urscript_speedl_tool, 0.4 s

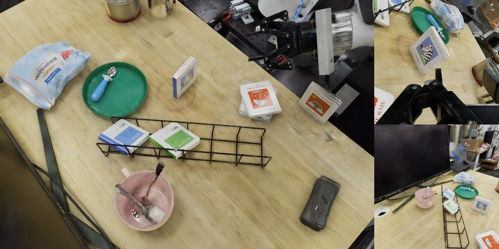R 160 592 518, -94 33 8, -18 -68 71, 55. Camera 757, 0 89 45, 100 0 0

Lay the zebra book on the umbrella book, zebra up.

speedl(in_tool([0.022, 0.028, 0.052, -0.25, -0.34, 0.62]), a=5)
rq_move(96)
